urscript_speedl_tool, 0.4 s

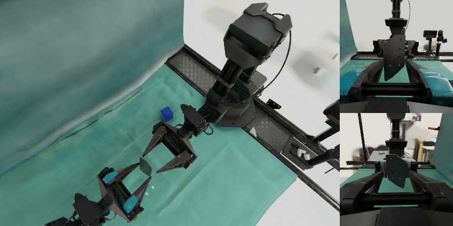R -46 510 118, -72 -20 -67, -68 -2 74, 56. L -79 527 92, 72 -21 66, 68 0 -74, 46. Camera 689, 0 89 47, 100 0 0

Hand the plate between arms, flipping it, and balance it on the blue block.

speedl(in_tool([-0.002, -0.001, 0.025, 0.00, -0.03, 0.01]), a=5) # right
rq_move(0) # right
speedl(in_tool([0.000, 0.000, 0.000, 0.00, 0.00, 0.00]), a=5) # left
rq_move(97) # left
